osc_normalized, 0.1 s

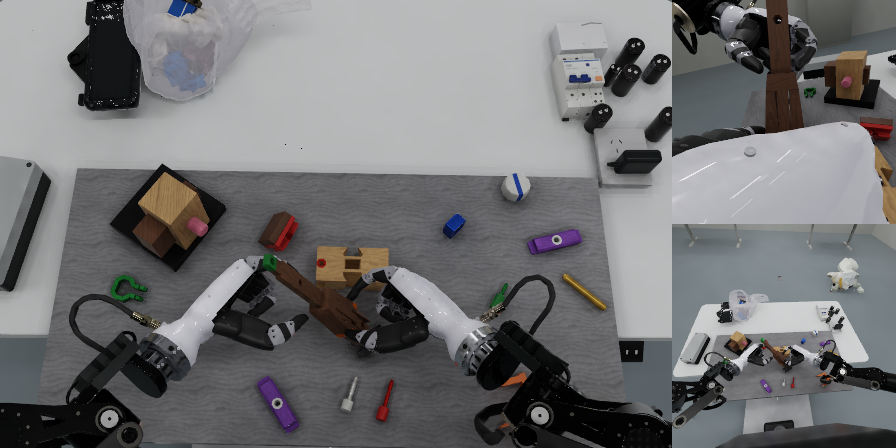R 344 -10 172, -1 98 -18, 98 -2 -20, 38, tips -56 110 186, -62 171 204, -63 120 151, -83 124 141, -103 129 132. L 349 48 218, 5 -99 -9, 98 7 -17, 35, tips 36 111 188, 38 181 198, 43 127 147, 64 131 139, 85 135 132. Camera 150 3 977, 36 1 -93, 2 -100 0

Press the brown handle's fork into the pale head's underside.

[0.000, 0.000, 0.000, 0.000, 0.000, 0.000, 1.00, 0.000, 0.000, 0.000, 0.000, 0.000, 0.000, 0.000, 0.000, 0.000, 0.000, 0.000, 0.000, 0.000, 0.000, 0.000, 0.006, -0.018, -0.014, -0.010, -0.025, -0.011, 0.04, 0.000, 0.000, 0.000, 0.000, 0.000, 0.000, 0.000, 0.000, 0.000, 0.000, 0.000, 0.000, 0.000, 0.000, 0.000]
